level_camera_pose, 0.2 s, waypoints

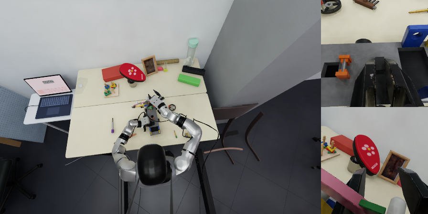R -68 732 392, -56 6 83, 74 -40 53, 39. L -71 954 254, 85 49 17, 20 0 -98, 10. Camera 994, -2 93 38, 100 2 0
R483683348444506583574460553039 L482739313585549517520500402010

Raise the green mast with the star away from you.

R482683347442506582574460555038 L479739315584550521524500403000
